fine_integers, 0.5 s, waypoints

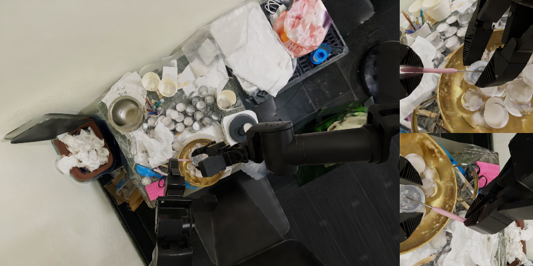R 246 36 59, 6 66 -74, 100 -9 0, 37. L 283 116 98, 57 -10 -82, -63 59 -51, 7. Camera 331 -23 762, 1 1 -100, -44 -90 -1
24560,3631,5856,-18814,-17290,-7217,3722,28272,11571,9830,-11344,23401,-4785,730

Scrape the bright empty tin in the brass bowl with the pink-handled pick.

24563,3580,5848,-18803,-17285,-7209,2606,28760,12347,9743,-11318,23381,-4724,0
